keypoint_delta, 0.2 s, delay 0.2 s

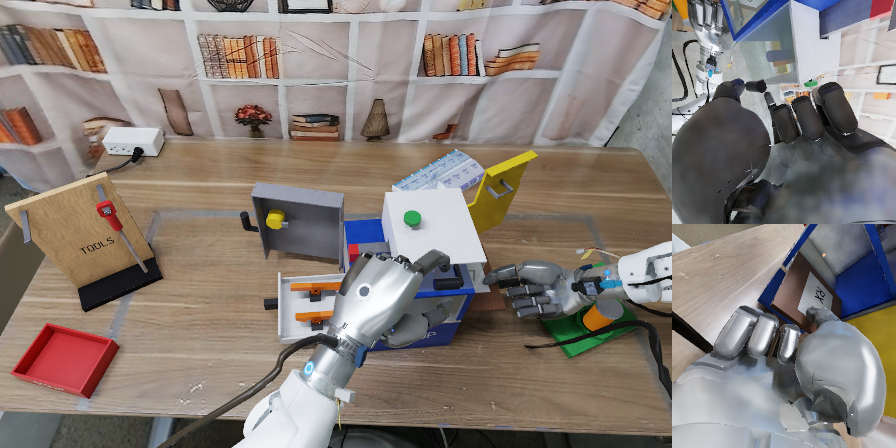R 271 677 407, -100 8 -2, -8 -100 -1, 6, tips -48 -149 233, -47 -163 232, -21 -135 138, -1 -137 134, 13 -143 127. L 146 509 303, 70 53 48, -7 -61 79, 33, tips -65 144 218, -65 187 218, -33 154 123, -15 157 118, 1 164 112. Camera 789, 0 78 63, 100 0 0

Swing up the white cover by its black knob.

R555495509500499498500511498t500501500i500500500 L507505504499497504500503497t500500500i500500500
